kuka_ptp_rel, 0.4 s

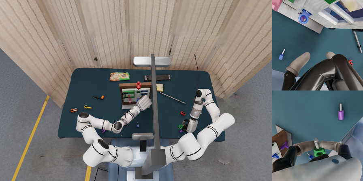R joints 34 -74 73 -71 101 117 -18, 225 -317 135, 34 46 -82, -86 -21 -47, 8, tips 15 97 111, 5 111 147, -8 78 94, -25 82 77, -43 76 77. L joints -49 -96 -33 -121 40 54 120, 378 -33 217, 25 -22 -94, 47 -82 31, 31, tips 19 94 118, 44 121 142, 34 75 79, 51 74 70, 61 80 51. Camera -129 49 1255, 51 -2 -86, -2 -100 0

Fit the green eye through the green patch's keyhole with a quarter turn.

R: PTP_REL {A1 -3.94, A2 3.01, A3 0.43, A4 -1.89, A5 14.73, A6 -6.39, A7 10.18}
R: GRIP(0.0)
L: PTP_REL {A1 -1.76, A2 6.02, A3 -7.03, A4 -0.11, A5 -12.48, A6 -9.70, A7 -10.91}
L: GRIP(37.7)
